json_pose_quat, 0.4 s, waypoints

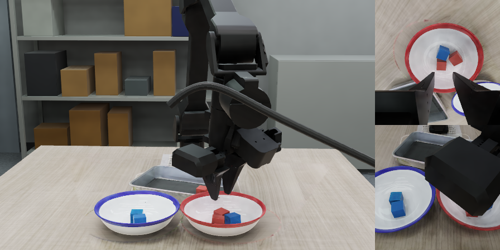R 307 58 65, -11 -7 -99, 75 -66 -4, 29. Camera 1031 36 342, -97 -4 -23, -5 100 0
{"arm": {"position": [0.307, 0.058, 0.065], "rotation": [0.007, 0.910, 0.409, -0.065], "gripper": 0.029}}

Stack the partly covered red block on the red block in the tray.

{"arm": {"position": [0.300, 0.058, 0.031], "rotation": [-0.012, 0.919, 0.393, -0.031], "gripper": 0.030}}
